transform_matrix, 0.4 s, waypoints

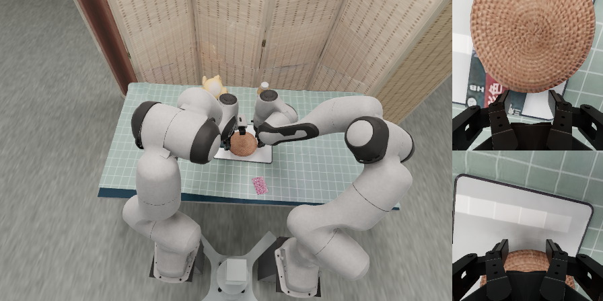R 509 -64 58, 0 -1 -100, -97 -23 0, 50. L 475 96 59, 0 1 -100, -97 -23 0, 50. Camera -173 49 1139, 49 3 -87, 10 -99 2
right matrix: 0.231 -0.973 -0.001 0.509 -0.973 -0.231 -0.009 -0.064 0.008 0.003 -1.000 0.058; gripper: 0.050
left matrix: 0.232 -0.973 0.001 0.475 -0.973 -0.232 0.012 0.096 -0.011 -0.004 -1.000 0.059; gripper: 0.050

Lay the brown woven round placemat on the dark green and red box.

right matrix: 0.228 -0.974 0.001 0.539 -0.974 -0.228 -0.003 -0.010 0.003 0.000 -1.000 0.058
left matrix: 0.232 -0.973 0.003 0.500 -0.973 -0.232 0.005 0.144 -0.004 -0.004 -1.000 0.059
